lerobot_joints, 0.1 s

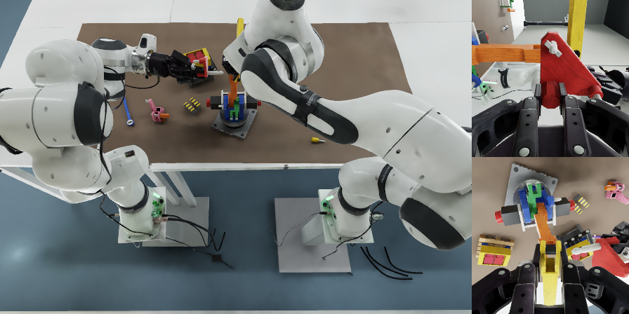R joints 7 -38 40 -126 25 117 -139, 269 13 347, 28 25 -93, 1 96 26, 22. L joints 22 -20 -25 -148 -84 74 42, 330 141 299, -23 -97 -2, 0 -2 100, 23. Camera -294 6 982, 42 2 -91, 1 -100 -2
{"right_j1.pos": 6.9, "right_j2.pos": -38.2, "right_j3.pos": 40.0, "right_j4.pos": -125.9, "right_j5.pos": 25.1, "right_j6.pos": 117.0, "right_j7.pos": -138.8, "right_grip.pos": 24, "left_j1.pos": 22.4, "left_j2.pos": -19.8, "left_j3.pos": -24.7, "left_j4.pos": -148.5, "left_j5.pos": -83.9, "left_j6.pos": 73.6, "left_j7.pos": 42.1, "left_grip.pos": 26}

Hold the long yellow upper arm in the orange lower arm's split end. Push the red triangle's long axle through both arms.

{"right_j1.pos": 7.6, "right_j2.pos": -35.7, "right_j3.pos": 40.3, "right_j4.pos": -125.3, "right_j5.pos": 25.5, "right_j6.pos": 118.2, "right_j7.pos": -140.4, "right_grip.pos": 0, "left_j1.pos": 22.4, "left_j2.pos": -19.8, "left_j3.pos": -24.7, "left_j4.pos": -148.5, "left_j5.pos": -83.9, "left_j6.pos": 73.6, "left_j7.pos": 42.1, "left_grip.pos": 0}
